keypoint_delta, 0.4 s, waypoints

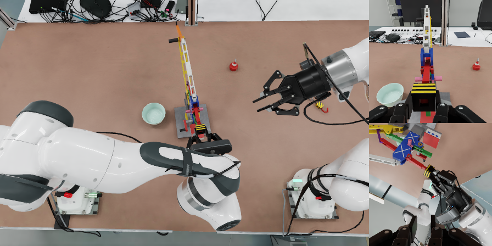R 201 574 289, -80 58 -16, 42 35 -84, 26. L 41 775 284, -16 40 90, 99 3 16, 35. Camera 1060, -2 93 38, 100 3 0

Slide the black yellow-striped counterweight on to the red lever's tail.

R500500500498498504502501496 L499507513464495495532498506
